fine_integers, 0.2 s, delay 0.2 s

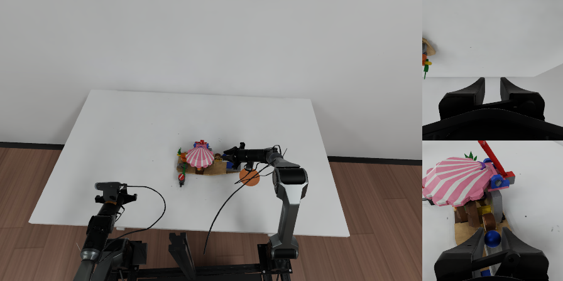R 421 -112 100, 29 82 -50, 94 -34 -1, 22. L 215 314 175, 80 7 -59, -7 100 2, 20. Camera -156 -22 1053, 57 -2 -82, 1 -100 3
42066,-11192,9954,-18910,-13215,-10818,2163,21549,31424,17494,-664,22014,674,1968

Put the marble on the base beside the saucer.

42233,-11271,8707,-18939,-13241,-10875,1960,21551,31424,17501,-664,22002,672,2074
